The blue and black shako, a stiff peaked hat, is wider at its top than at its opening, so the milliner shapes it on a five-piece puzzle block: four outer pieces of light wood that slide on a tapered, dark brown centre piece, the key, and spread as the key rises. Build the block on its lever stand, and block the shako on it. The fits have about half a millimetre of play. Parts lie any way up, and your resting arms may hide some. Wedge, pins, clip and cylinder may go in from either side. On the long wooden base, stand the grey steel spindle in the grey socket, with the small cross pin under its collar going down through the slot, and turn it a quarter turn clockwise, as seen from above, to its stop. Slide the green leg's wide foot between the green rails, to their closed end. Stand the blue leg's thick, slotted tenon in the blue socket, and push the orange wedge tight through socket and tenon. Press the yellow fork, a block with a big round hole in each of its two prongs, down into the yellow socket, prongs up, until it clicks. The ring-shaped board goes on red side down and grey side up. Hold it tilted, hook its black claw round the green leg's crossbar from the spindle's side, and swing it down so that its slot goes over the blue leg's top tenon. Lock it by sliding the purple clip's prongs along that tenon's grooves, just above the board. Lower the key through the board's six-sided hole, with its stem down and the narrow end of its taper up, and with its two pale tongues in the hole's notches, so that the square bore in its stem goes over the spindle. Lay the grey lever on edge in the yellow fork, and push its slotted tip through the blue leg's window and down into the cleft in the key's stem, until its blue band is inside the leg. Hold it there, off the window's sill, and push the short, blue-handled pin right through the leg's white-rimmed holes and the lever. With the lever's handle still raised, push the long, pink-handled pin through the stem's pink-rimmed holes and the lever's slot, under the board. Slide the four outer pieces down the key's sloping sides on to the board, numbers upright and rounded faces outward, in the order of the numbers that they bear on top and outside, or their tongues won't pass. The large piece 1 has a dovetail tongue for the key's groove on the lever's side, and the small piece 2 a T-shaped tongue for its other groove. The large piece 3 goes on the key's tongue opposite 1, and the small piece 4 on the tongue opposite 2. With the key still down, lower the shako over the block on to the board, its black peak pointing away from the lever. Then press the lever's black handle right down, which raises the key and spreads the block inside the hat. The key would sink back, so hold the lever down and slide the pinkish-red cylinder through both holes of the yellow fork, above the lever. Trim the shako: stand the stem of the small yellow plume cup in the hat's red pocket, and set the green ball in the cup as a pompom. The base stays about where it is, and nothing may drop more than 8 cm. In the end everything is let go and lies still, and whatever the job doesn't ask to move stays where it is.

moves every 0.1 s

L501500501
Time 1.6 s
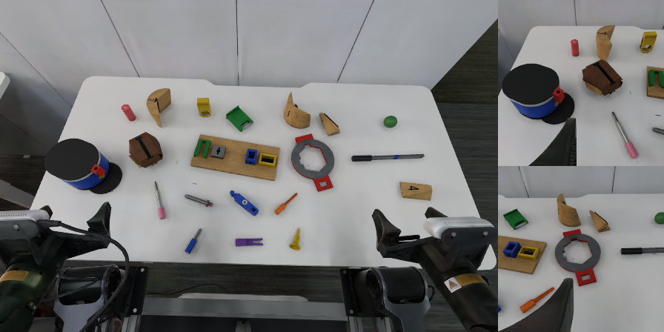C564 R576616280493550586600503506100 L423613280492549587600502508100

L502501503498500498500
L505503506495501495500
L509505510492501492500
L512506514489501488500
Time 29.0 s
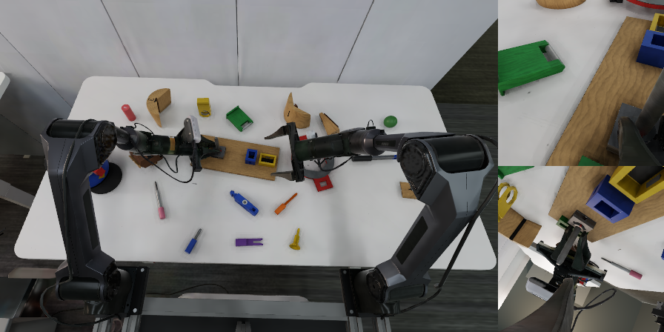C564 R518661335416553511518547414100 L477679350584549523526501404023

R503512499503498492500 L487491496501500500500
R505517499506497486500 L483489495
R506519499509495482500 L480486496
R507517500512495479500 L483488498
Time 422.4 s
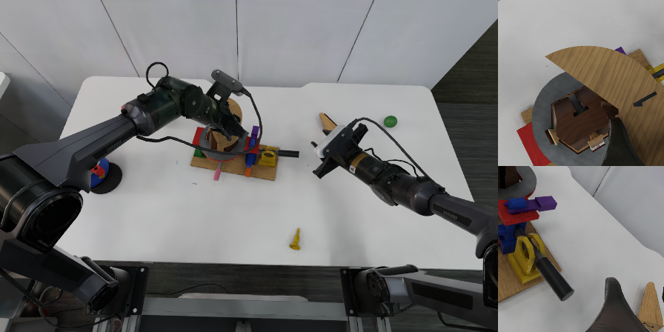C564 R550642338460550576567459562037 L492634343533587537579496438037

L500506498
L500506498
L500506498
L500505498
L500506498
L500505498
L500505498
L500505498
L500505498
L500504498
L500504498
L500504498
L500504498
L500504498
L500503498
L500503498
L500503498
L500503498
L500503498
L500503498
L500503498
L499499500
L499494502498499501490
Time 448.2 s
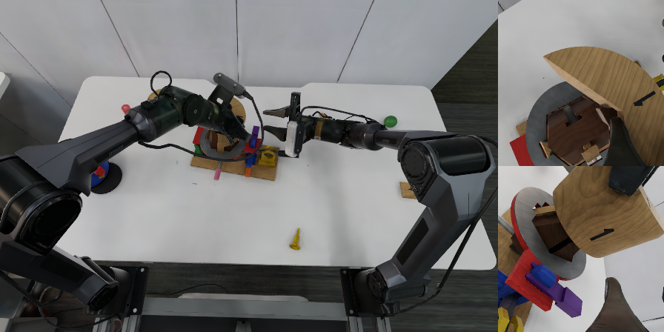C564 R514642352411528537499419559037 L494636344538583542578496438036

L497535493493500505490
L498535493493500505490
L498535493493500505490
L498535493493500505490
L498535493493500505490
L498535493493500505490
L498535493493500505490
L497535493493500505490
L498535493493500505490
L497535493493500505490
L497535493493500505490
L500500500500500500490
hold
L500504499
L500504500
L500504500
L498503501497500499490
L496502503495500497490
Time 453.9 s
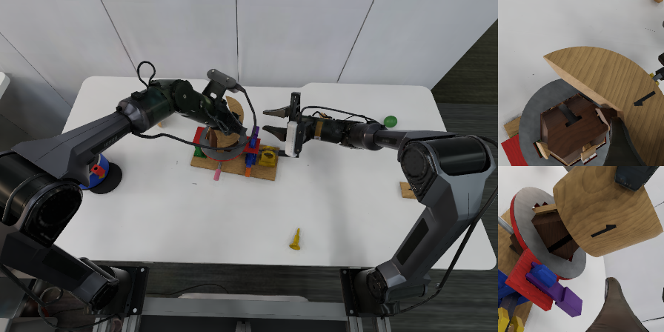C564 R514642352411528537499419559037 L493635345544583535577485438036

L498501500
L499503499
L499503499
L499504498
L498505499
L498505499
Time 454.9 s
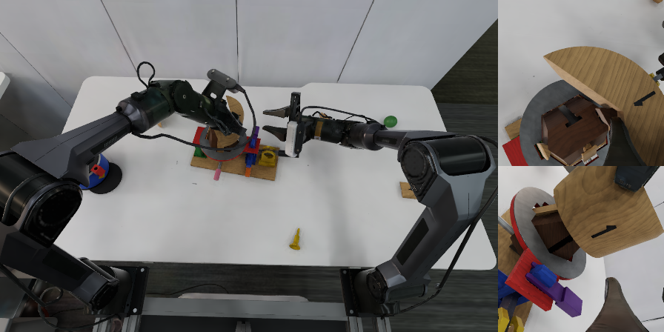C564 R514642352411528537499419559037 L493635345545582535576486437036

L499505497
L497505498
L497506498499500501490
L497506499499502502490
L499506499499501502490
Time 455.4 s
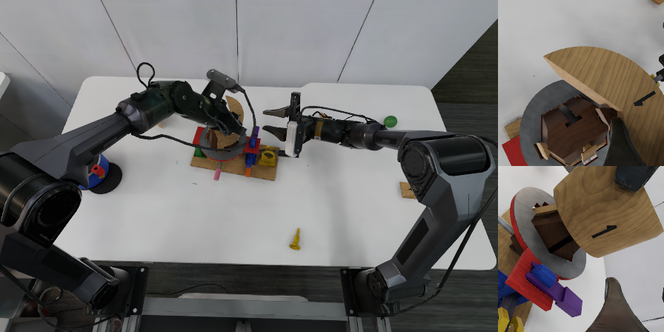C564 R514642352411528537499419559037 L493635345545582535577485438036

L501505498498500502490
L502505498498498501490
L501505498498496501490
L500506498499498501490
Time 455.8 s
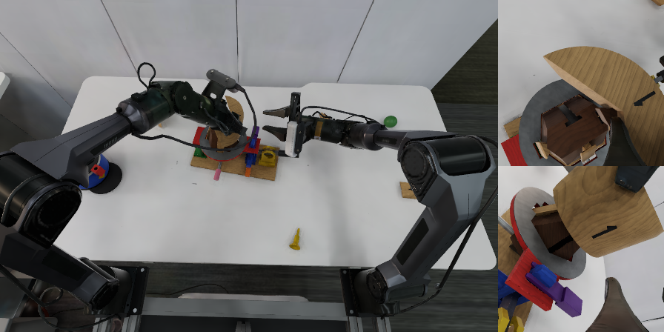C564 R514642352411528537499419559037 L493635345544582536578485439036

L499507499
L499509498499502502490
L498511498499502502490
L498511498
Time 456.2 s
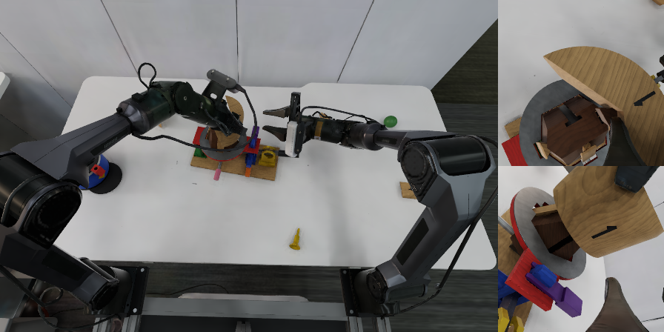C564 R514642352411528537499419559037 L493635345544582536577485438036

L498511498
L498510498
L498510498
L498511498
L498511498
L498510498
L498510498
L499511498
L499511498
L498510498
L498510498
L498510498
L498511498
L498511498
L498506499
L498502500
L498500501
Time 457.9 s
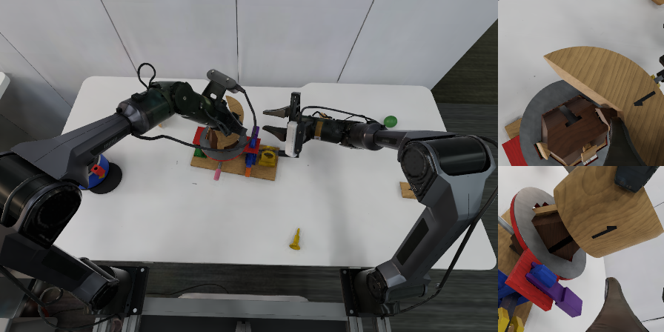C564 R514642352411528537499419559037 L493635345544582536577486438036

L499497502
L499498501
L498500500
L498501500
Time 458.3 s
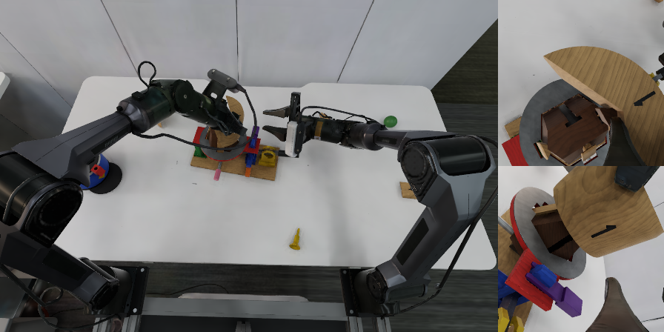C564 R514642352411528537499419559037 L493635345544583535577485438036

L499502500
L499503499
L499504498
L499504498
L499504497
L499504497
L499504498499502501490
L498505499499501501490
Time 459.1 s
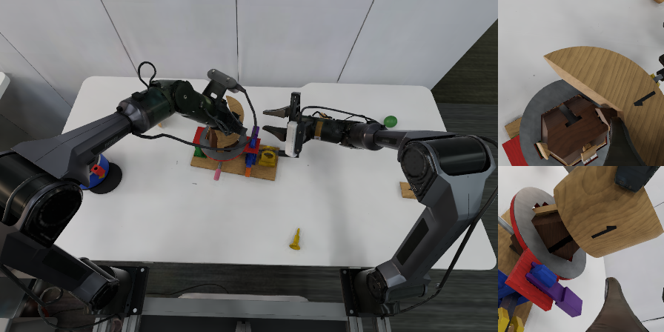C564 R514642352411528537499419559037 L493635345544583535577486438036

L498504501499500501490
L498504501499498501490
L498504500498496501490
L498504498499499501490
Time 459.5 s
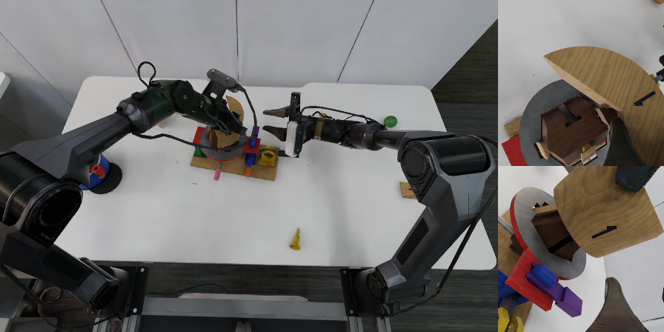C564 R514642352411528537499419559037 L493635345544583535577485439036

L498505497499501501490
L499505498
L500506498
L500505499499499501490
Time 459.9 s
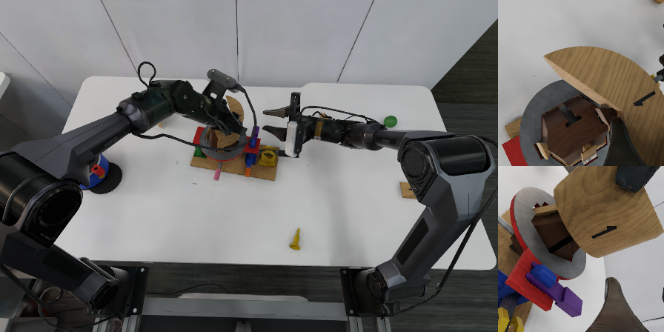C564 R514642352411528537499419559037 L493635345544583535577485438036

L500505501498498501490
L498506500
L497506500
L498506499
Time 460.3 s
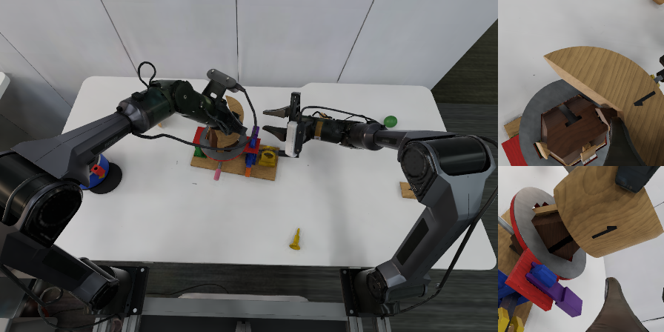C564 R514642352411528537499419559037 L493635345544583535577485439036

L499507499499501501490
L500509498
L500511497
L500511497
L499511498
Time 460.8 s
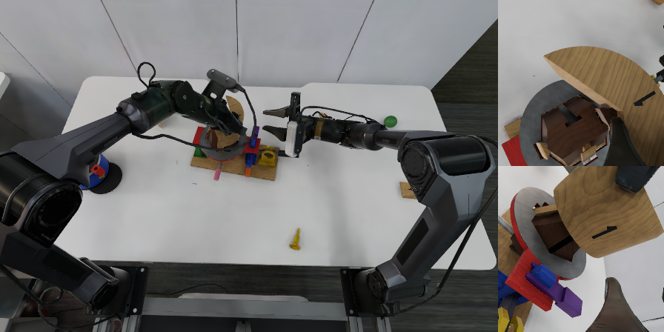C564 R514642352411528537499419559037 L493635345544582535577485438036

L499510497
L499511497
L499511497
L499511498
L499511498
L499511497
L500510498
L499511498
L499511497
L499510498
L500511497
L499511497
L499511498
L499506499
L499502500
L499500501
L499497503
L498498502
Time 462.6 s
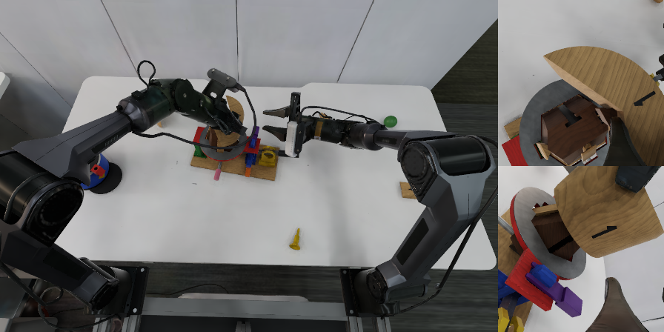C564 R514642352411528537499419559037 L493635345544583534577485438036

L498499501
L498499500
L498500500
L499501499
L500502499
L499503498
L498504498500498501490
L497505498500499501490
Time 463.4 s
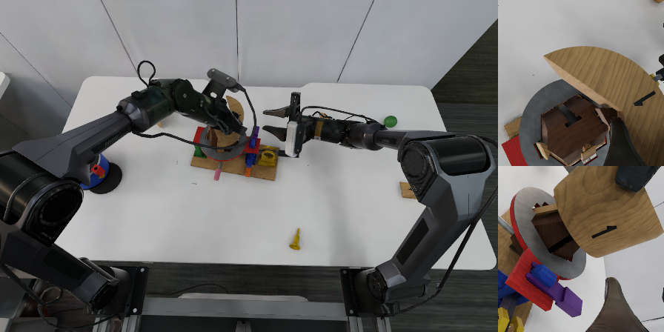C564 R514642352411528537499419559037 L493635345544583535577485438036

L497505499500501501490
L498505499
L499505499499500502490
L501504498
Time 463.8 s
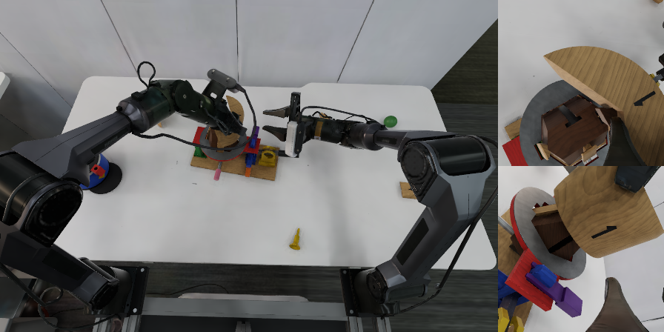C564 R514642352411528537499419559037 L493635345544583535577485437036

L501504498498497501490
L500504498
L499504498499499501490
L497504497500502501490
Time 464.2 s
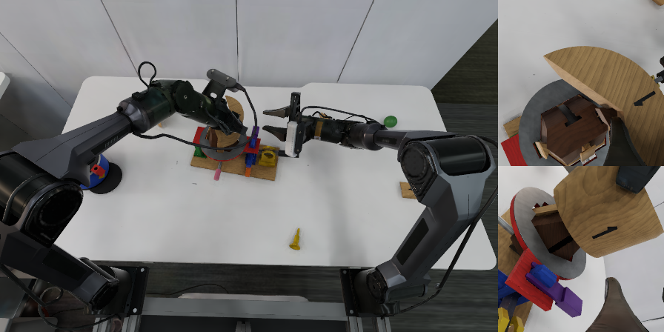C564 R514642352411528537499419559037 L493635345544583535578484439036

L496505497500504501490
L496506498499503502490
L498506500498500501490
L500505501498497501490
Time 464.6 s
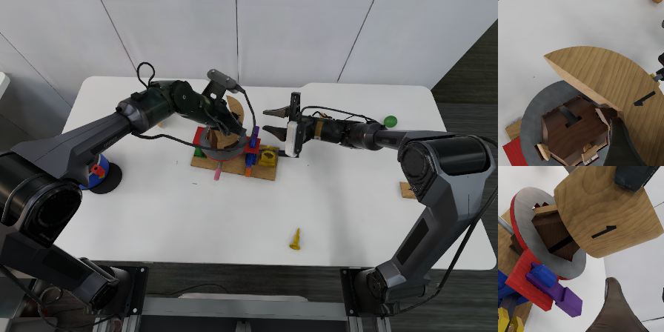C564 R514642352411528537499419559037 L493635345545582535576486437036

L502504501498496501490
L502504500499498501490
L501504499
L500505498500502501490
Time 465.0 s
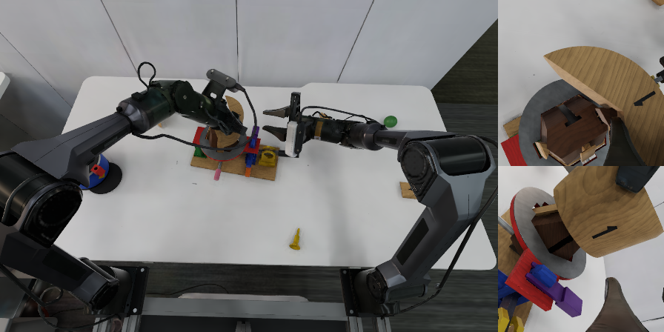C564 R514642352411528537499419559037 L493635345544582535578484439036

L500505497
L499507498
L498508499499500502490
L498509499
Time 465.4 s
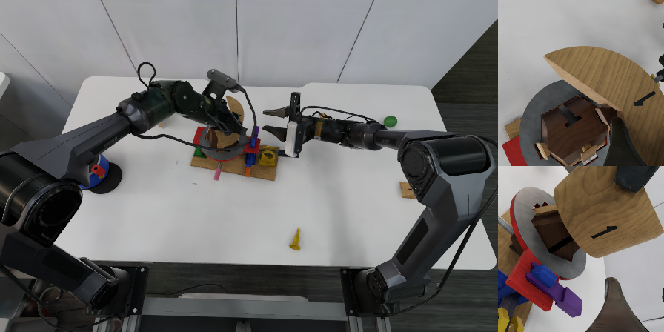C564 R514642352411528537499419559037 L493635345544582535577485438036

L499511498
L499511498
L500510498
L500510498
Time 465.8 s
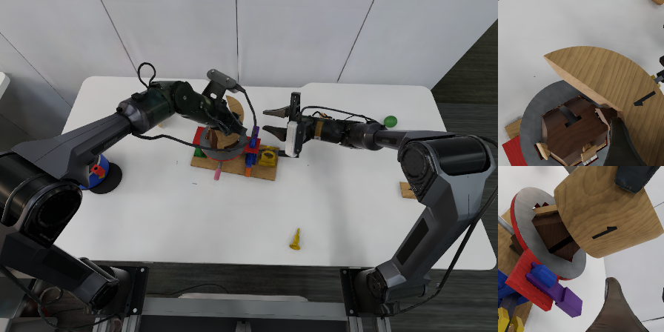C564 R514642352411528537499419559037 L493635345544582536577485438036

L500510498
L500510498
L500510497
L500510497
L500510498
L500510498
L500510497
L500510497
L500510498
L500510498
L500510497
L500510498
L500507499
L500503500499500500490
L500501501
L500498503500500500490
L500498502
L500497502
L500497502499500500490
L500496502
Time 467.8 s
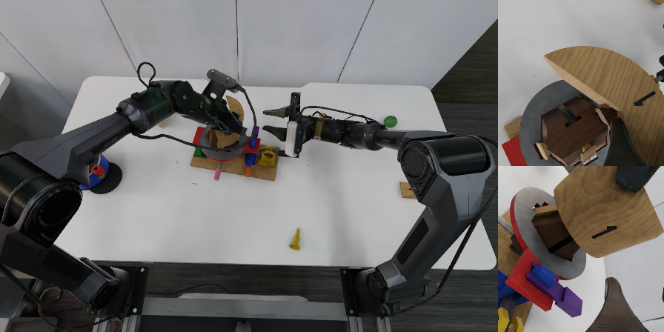C564 R514642352411528537499419559037 L493635345544582535577485438036

L500496501499500501490
L499496501
L499496502
L499496502
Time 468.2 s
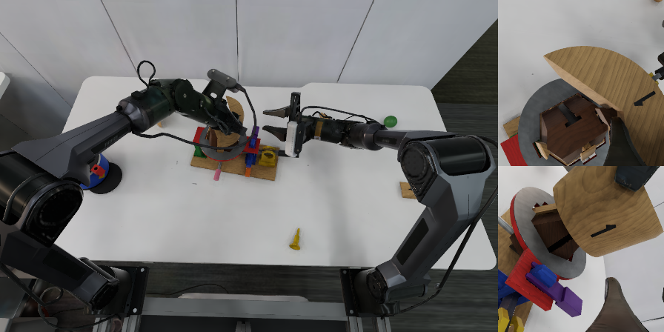C564 R514642352411528537499419559037 L493635345544583534577485438036

L500496502
L500496503
L500496503
L499496502
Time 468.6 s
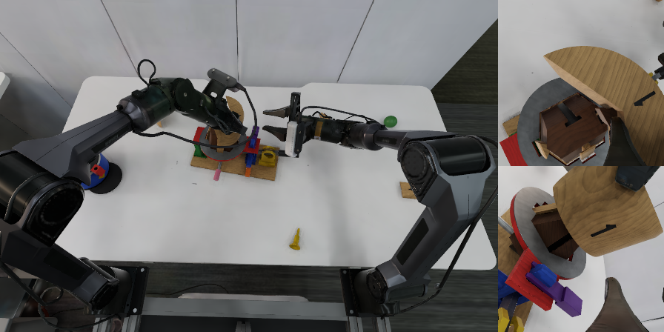C564 R514642352411528537499419559037 L493635345544583533577484438036

L500497502
L500497501
L500497501
L500498501
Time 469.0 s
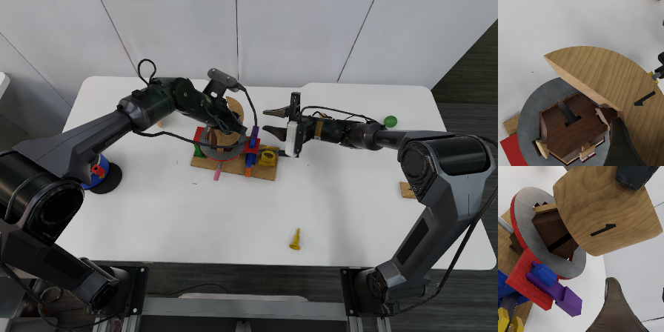C564 R514642352411528537499419559037 L493635344544584533577484438036

L500498501
L500498501
L500498501
L500498501
L500498501
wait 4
L500496500
L500494500
L500494500
L500494501
L501495501
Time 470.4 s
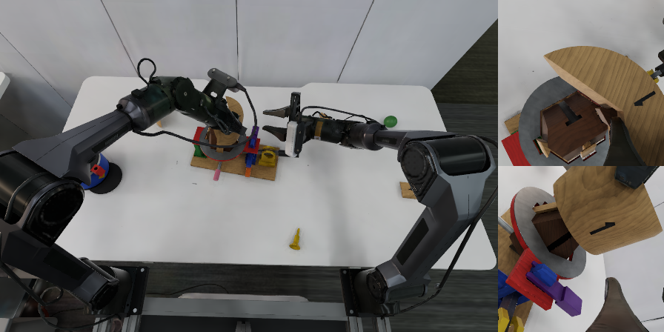C564 R514642352411528537499419559037 L493635344543584533577485438036

L501494501
L501495501
L501495501
L501495501
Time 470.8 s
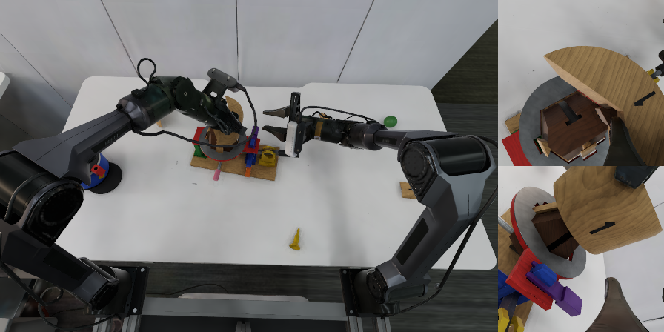C564 R514642352411528537499419559037 L492635344543584533577485438036

L501495501
L501495501
L501496501
L501496501
L501496501
L501496501
L501496501
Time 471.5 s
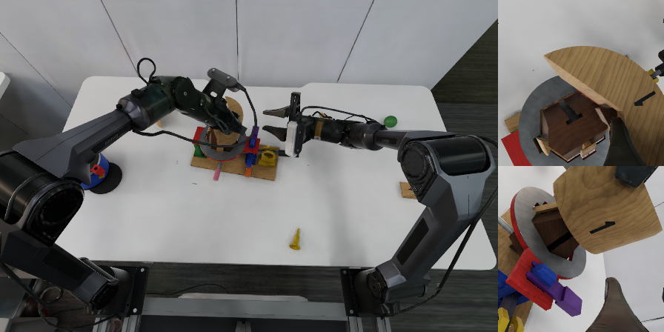C564 R514642352411528537499419559037 L492634344543584533577485438036

L501497501
L501498501
L501498501
L501498501
hold
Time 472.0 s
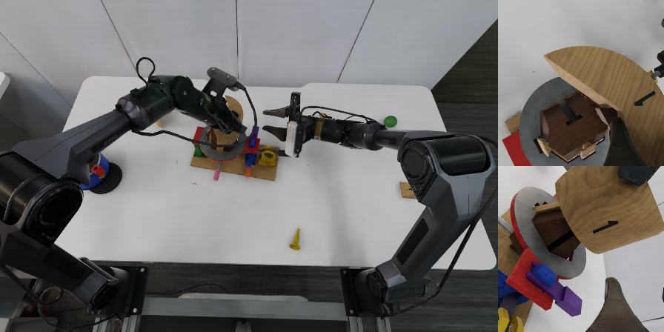C564 R514642352411528537499419559037 L493634344543584533577485438036

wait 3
L500500499
L500499498502500499490
L499500497503500498490
L499502495503501499490
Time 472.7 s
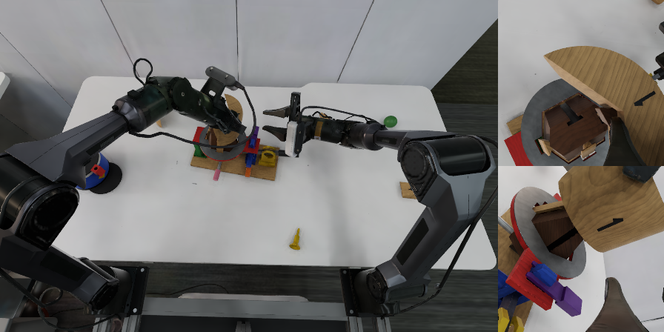C564 R514642352411528537499419559037 L492633344544583535577485438036

L499504495
L500505495502501499490
L500504496
L500503497
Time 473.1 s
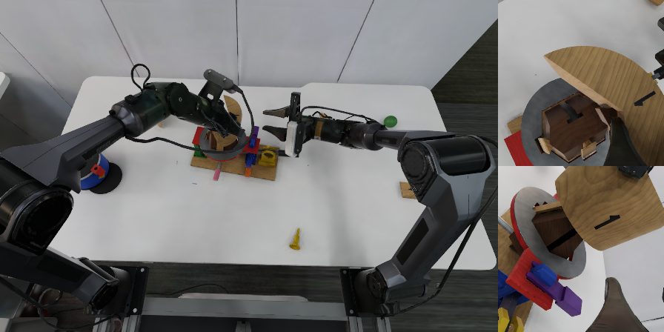C564 R514642352411528537499419559037 L492633343545582537577486438036

L501503498
L501503498
L501503498
L501503498
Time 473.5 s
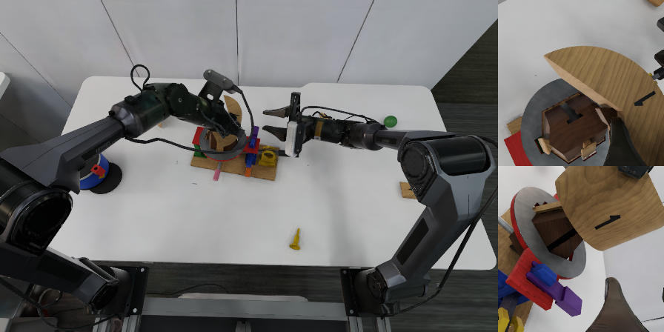C564 R514642352411528537499419559037 L492633343545581537577486438036

L501503498
L501502499
hold
hold
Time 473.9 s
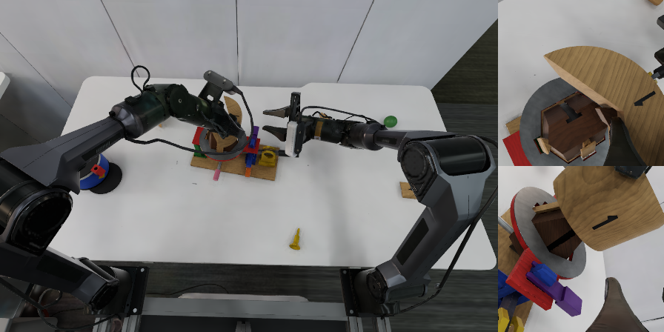C564 R514642352411528537499419559037 L492634343545581537577486438036

hold
L500501499
L500502498
L501502498500501501490
L501501498
hold
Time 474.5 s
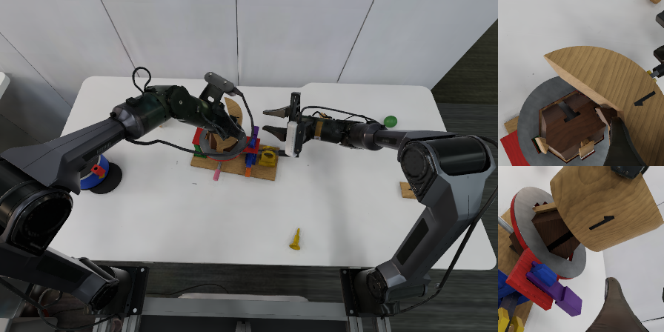C564 R514642352411528537499419559037 L492634342545581537577486437035

hold
hold
hold
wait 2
L499502500
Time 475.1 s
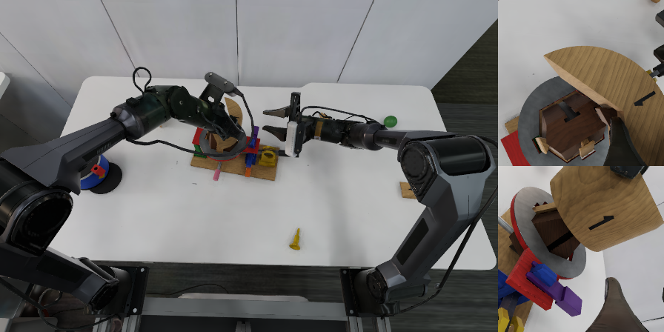C564 R514642352411528537499419559037 L492634342545582537576486437035

L499503501
L499503501
L499504501
L500505501
L501506501
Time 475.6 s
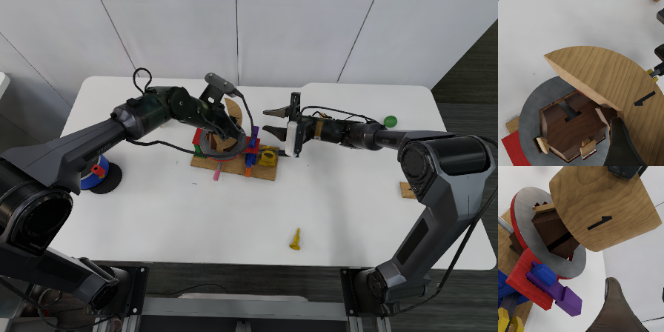C564 R514642352411528536499419559037 L492635342545582537576487437036

L501506501
L502507500
L502507500
L501506500
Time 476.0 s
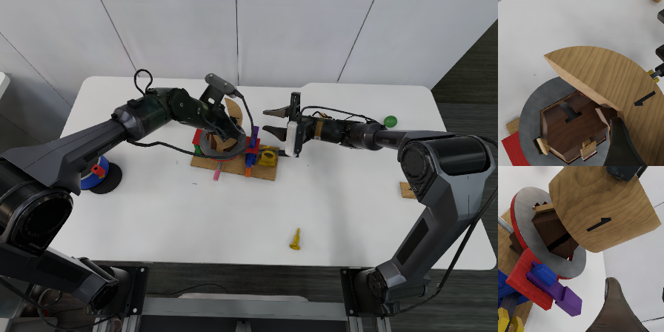C564 R514642352411528536499419559037 L492635342545581537576487436035

L501505500
L501506500
L501506500
L501505500
L500504500
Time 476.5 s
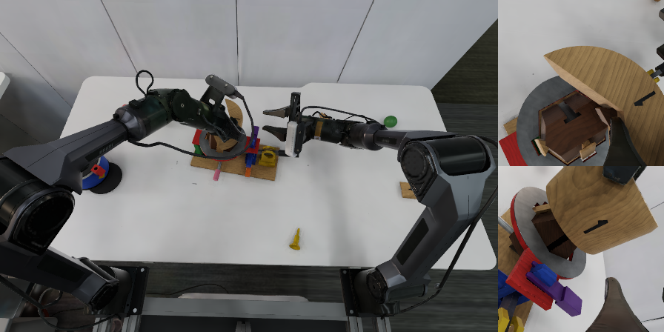C564 R514642352411528536499419559037 L492636342545581537576487437035

hold
hold
hold
hold
L500504500
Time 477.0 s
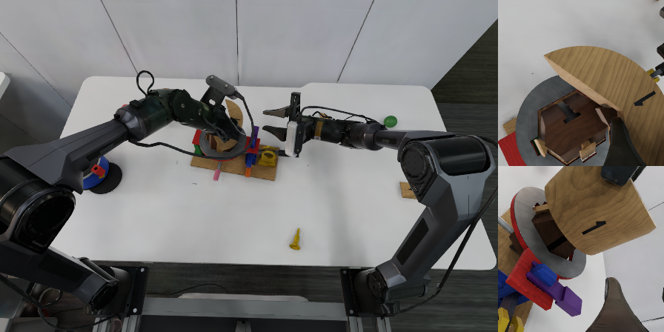C564 R514642352411528536499419559037 L492637342545582537576487437035

L501508500
L502511500
L502512500
L502511500
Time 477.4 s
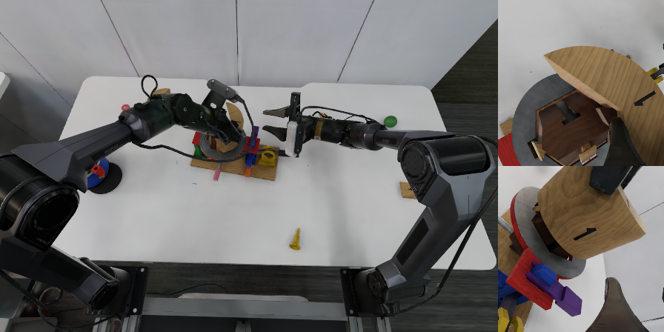C564 R514642352411528536499419559037 L493640342545582537576486437035

L502511500
L502507499
L502507500499501500490
L502507500
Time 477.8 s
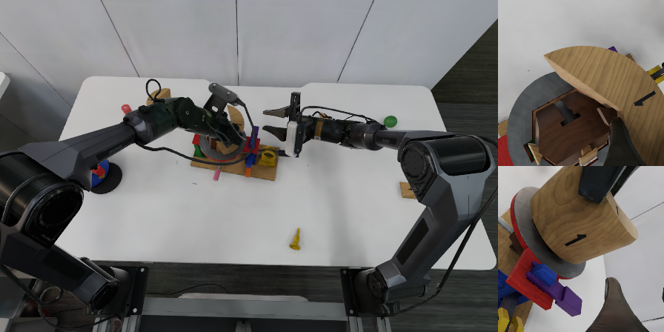C564 R514642352411528536499419559037 L493643342545582536576486437035

L501507500
L501507500
L501507500
L501505500
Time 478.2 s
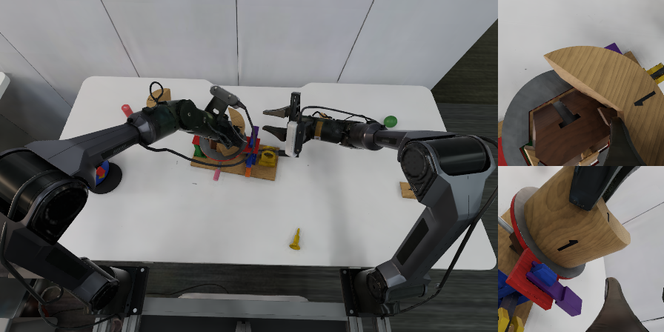C564 R514642352411528536499419559037 L494645342545582536576486437035

L501503500
hold
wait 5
L500501499500500501514
L500501499500500501514
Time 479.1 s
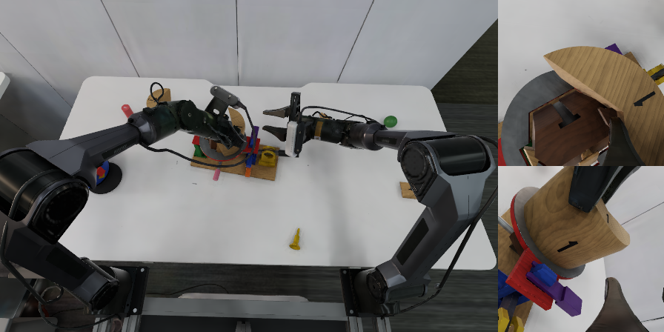C564 R514642352411528536499419559037 L494645343545582536576486436041

L500501499500500501512
L499502499
L498502499
L499501499
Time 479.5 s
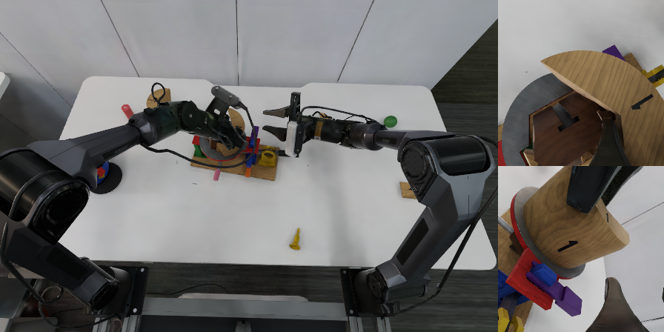C564 R514642352411528536499419559037 L494645343545582537576487436048

hold
hold
hold
hold
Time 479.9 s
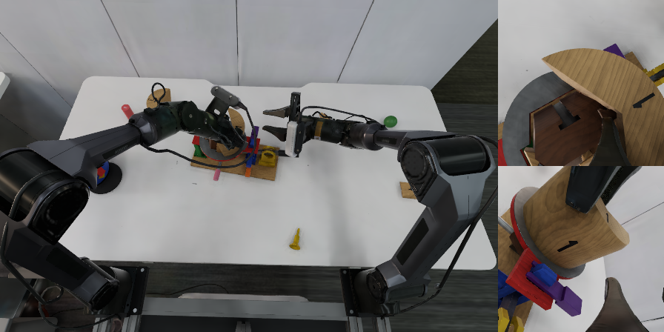C564 R514642352411528536499419559037 L494645343544582536576487436048

hold
hold
hold
hold
R504504508499504499500 L495490497
